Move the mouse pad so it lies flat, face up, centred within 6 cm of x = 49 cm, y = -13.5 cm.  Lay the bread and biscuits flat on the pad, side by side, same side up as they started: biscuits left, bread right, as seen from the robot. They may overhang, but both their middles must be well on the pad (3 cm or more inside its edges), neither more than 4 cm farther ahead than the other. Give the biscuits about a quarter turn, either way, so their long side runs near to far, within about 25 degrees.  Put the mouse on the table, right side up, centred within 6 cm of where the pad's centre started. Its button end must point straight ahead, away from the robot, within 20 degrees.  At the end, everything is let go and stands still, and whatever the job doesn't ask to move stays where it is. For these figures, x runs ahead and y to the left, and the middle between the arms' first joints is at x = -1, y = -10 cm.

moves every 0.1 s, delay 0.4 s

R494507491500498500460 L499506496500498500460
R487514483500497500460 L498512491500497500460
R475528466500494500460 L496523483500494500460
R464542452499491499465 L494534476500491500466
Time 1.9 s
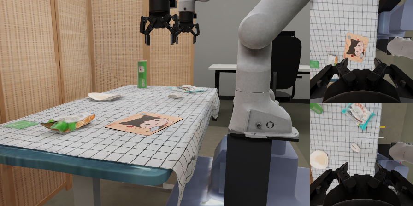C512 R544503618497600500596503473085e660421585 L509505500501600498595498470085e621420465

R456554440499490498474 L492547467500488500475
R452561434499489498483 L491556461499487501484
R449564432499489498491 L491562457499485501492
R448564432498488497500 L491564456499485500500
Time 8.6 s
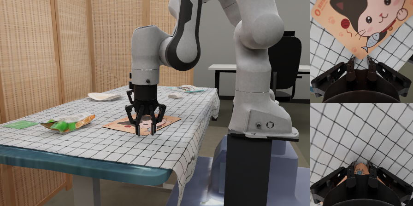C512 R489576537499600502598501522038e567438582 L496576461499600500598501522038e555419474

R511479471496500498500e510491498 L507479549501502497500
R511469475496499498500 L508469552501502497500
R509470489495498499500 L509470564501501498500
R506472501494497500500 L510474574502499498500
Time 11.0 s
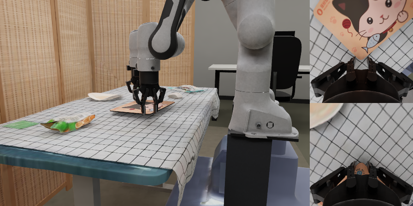C512 R483570585500600505595498532038e571433599 L498570510501600500594499534038e562417486

R506491503495496500500 L500493562
R505491508495496500500 L499492568500498502500
R505491499495497500500 L498492559
R504493497494497500500 L498494557
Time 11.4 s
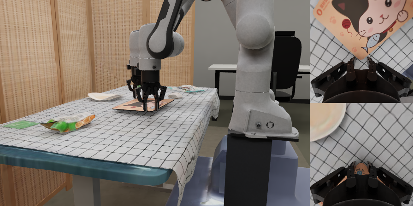C512 R482570596500600505594498534038e571432603 L500570521501600500593499536038e561418489

R503495493494497500500 L498495553500500502500
R503497491494496500500 L497495552
R503499490494497499500 L497495551500499502500
R503500485494497499500 L496494546
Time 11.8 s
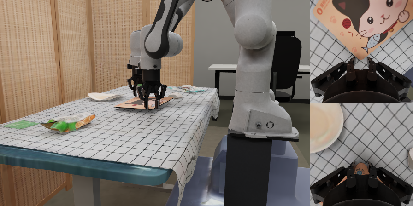C512 R482570607500600505593498536038e572432607 L500570533502600500592498539038e560419493

R504504479494498499500 L495497540
R504507474494498499500 L494498535501501503500
R504510471494498499500 L494499531501501503500
R504510470494498499500 L494499531501501504500
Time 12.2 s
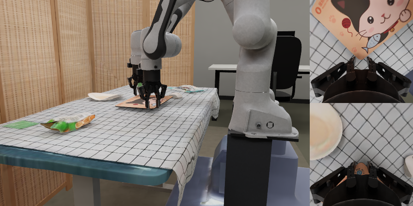C512 R481569614499600505592499538038e572433609 L501572540503600499591498540038e557421496

R504508470494498499500 L493497531501501504500
R504507470495499499500 L493497531502501505500
R504507470495499499500 L492497530502501505500
R505506469495499498500 L492496530503501505500
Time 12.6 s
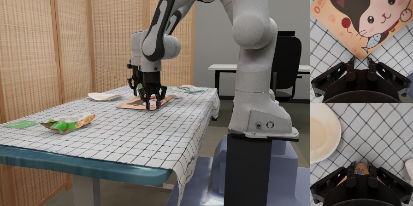C512 R481571617499600505592499539038e572434610 L502574543504600499591497541038e555422499

R505504469495499498500 L491494530503502505500
R505503469495499498500 L491494530503502505500
R505501469495499499500 L491494530503502505500
R505500469495499499500 L491494530503502505500
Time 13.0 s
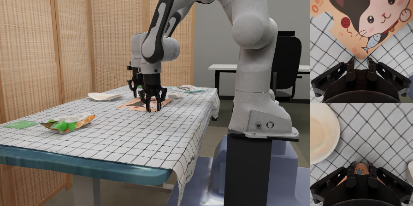C512 R481573617499600504592500539038e570435611 L502576543505600498591497541038e554423500

R505500469496498499500 L491494530503502505500
R505500469496498499500 L491494530503502505500
R505500469496498499500 L491494530503502505500
R505500469496499499500 L491494530503502505500
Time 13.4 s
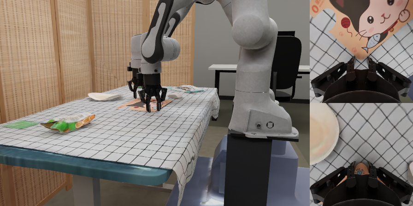C512 R481574617499600504592500539038e570436611 L502576543505600498591497541038e554423500

R506500469496499499500 L491494530503502505500
R506500469496499498500 L491494530503502505500
R506500469496499498500 L491494530503502505500
R506499469496499498500 L491494530503502505500
R503499474496499498500 L494493523503502505500
R501499479496499498500 L497492516503502505500
R499499485496499498500 L501491507503502505500
R497498492496498498500 L505490499503502505500
R496497498496498498500 L507479494502502505500
R495495504496499498500 L509468490501501504500
R496483506496499498500 L506445485501502503500
R498472507496499498500 L503427480500503502500
R502455507496499497500 L483432462499510501540
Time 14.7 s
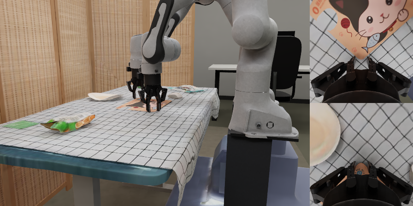C512 R479575617498600504592500539038e569436611 L502576543503600499591498541038e555423499

R507441504497498497500 L464444447499516501540
R527439504497496497500 L448467434499521500540
R546443505497493497500 L438487428499523499535
R569464506497491497540 L432499430498525498527
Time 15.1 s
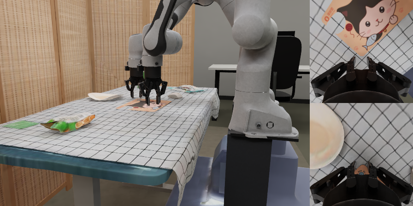C512 R476573619498600503592501539038e569436612 L500565542500600501592499538040e561419494

R586483507498490497540 L430505435498526497519
R594497506498490497540 L428508440498526497510
R594503505498489499536 L426509443498526497500
R592504504498489500528 L425509443498527497500
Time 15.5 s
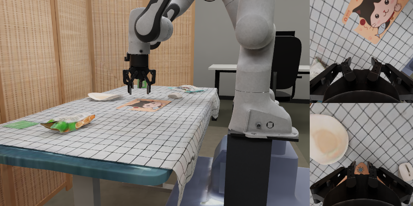C512 R476561622497600502591502541038e575431612 L487554527498600501598502521066e566416487

R589503504499489500519 L424508442498527497500
R581501504500490501511 L422508441499527497500
R573499503500491501500 L421507441499526497500
R559497502500493501500 L424506444499525497500
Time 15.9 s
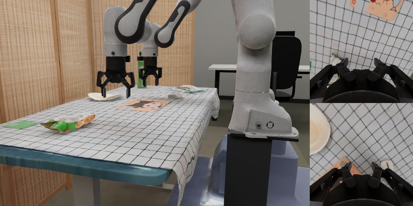C512 R500561626500600501587499550070e587423610 L463556505498600501600502491085e553421485

R548495502500495501500 L427506448499524498500
R533494501500496501500 L440504460499520498500
R523493500 L451502469500516498500
R516493500 L469499483500510497500
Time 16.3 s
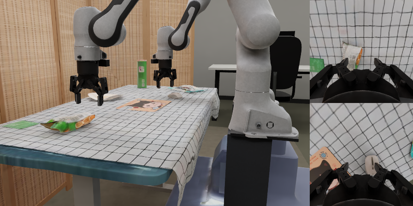C512 R519564629501600500582499557085e596419608 L441559486498600500593502464085e538429482

R513493500 L483496493500506497500
R513494500 L493494499499503498500
R513494500 L498492501
R511495500 L501491500
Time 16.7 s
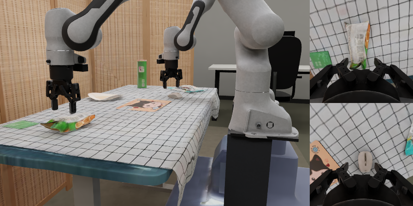C512 R526564629500600500580500560085e600417606 L425561473498600500585502448085e528438477

R508496499 L501490498
R504497498 L501491497
R501499498 L502493497
L503495497
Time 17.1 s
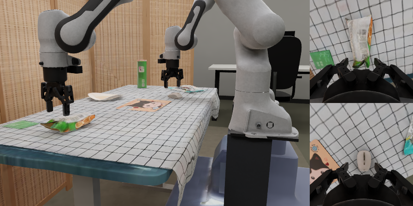C512 R528564629500600500580500560085e602416605 L420563472499600501583502444085e524442476

R498501500 L504497497
R498502500 L503498497
R498502500 L503498498
R498502500 L503499499
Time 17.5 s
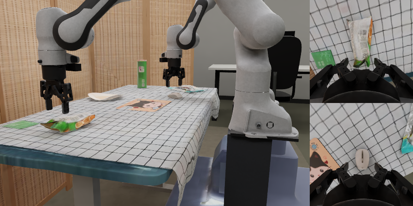C512 R530562629500600500579500561085e604415603 L420561472500600501582501443085e524442476

R498502500 L503500500
R498502500 L503500501
R498502500 L503501501
R498502500 L502501500
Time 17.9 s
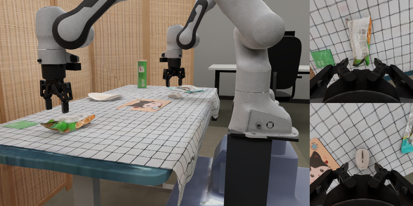C512 R530562629500600500579500561085e604415603 L420561471500600500582500443085e525441476

R498502500
R498501500
R498501500
hold
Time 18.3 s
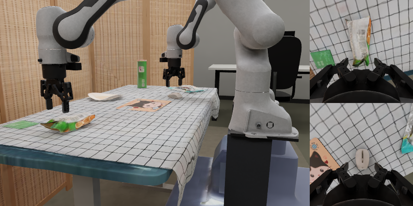C512 R530562629500600500579500561085e604415603 L420561472500600500582500443085e525441477

hold
hold
hold
hold
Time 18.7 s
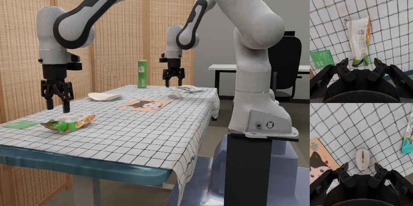C512 R530563629500600500579500561085e604416603 L421561471501600500582499443085e525441477

R502504501 L499507501500498500500
R504510502 L499514502500495500500
R505516503 L499521502500495500500
R506521503 L497527502500496501500
R506523504 L496530501
R505522503 L495529500
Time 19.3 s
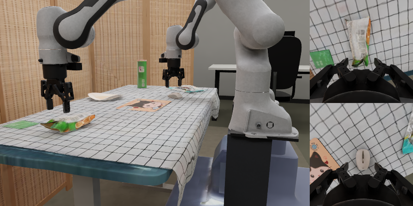C512 R529563629500600500579500561085e603416604 L421561471501600500583499444085e525441477

R504517503 L495523500
R503513502 L494520500
R502510502 L494517500
R501508502 L493516501
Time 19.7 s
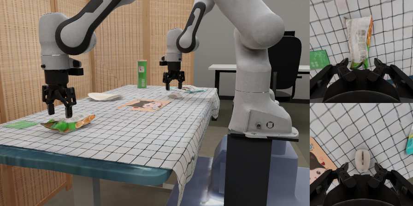C512 R530568629500600499579501561085e599417607 L422566472501600499585499447085e524443477

R500507502 L493514501
R500507502 L493515501
R500508502 L493515501
R500508502 L493515501
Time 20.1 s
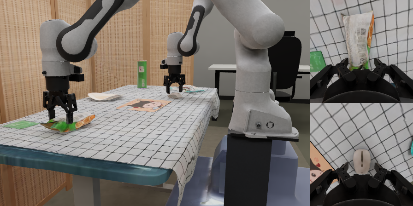C512 R531572629500600499579501561085e596419610 L422571472501600499585499447085e522445477

R499507502 L493513501
R499504501 L493511501
R498502501 L493509501
R498501501 L493508501
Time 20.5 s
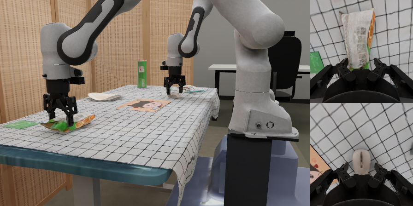C512 R531574629500600499579501561085e595420611 L423573472501600499585499447085e521446477

R498501501502499500460 L493508501501500500460
R499501500501499500460 L494506502501500500460
R500501499501500500460 L495504501501500500460
R500500499500500500460 L497501501502500500460
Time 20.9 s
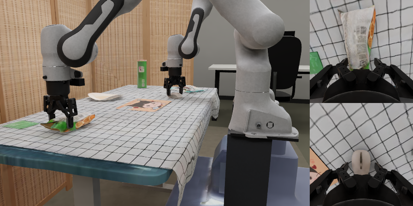C512 R531575630500600499579501561085e594420612 L422574472500600499585499447085e521447477

R500500500500500500460 L499501501501500500460
R501500500500500500460 L500501501501500499460
R501500500500500500460 L500501501501500499460
R501500500500500500460 L500501501501500499460
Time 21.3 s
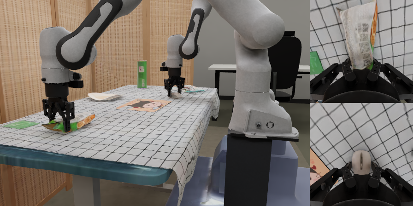C512 R531575630500600500579500561064e593420612 L421576472500600499585499447064e520448477

hold
hold
L502501500
L502500500
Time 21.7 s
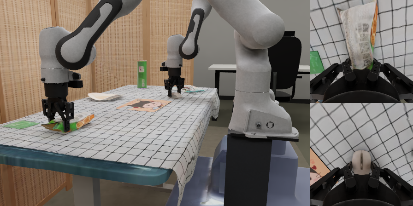C512 R531575630500600500579500561058e593420612 L420576472500600499585500448063e519448477

L502500500
L502500500
L502500500
L502500500
